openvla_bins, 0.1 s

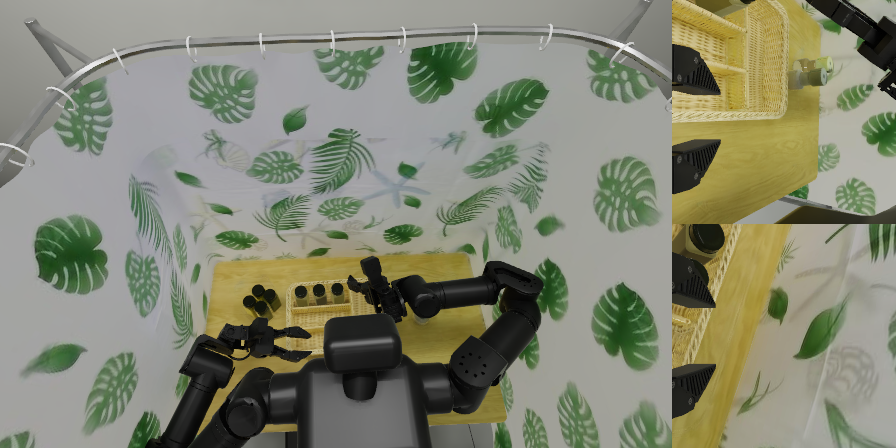R 81 178 1150, -28 -15 95, 91 -34 22, 55. L -90 378 1051, 87 21 44, 8 83 -56, 43. Camera 1245, -2 -56 -83

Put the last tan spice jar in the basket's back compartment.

done
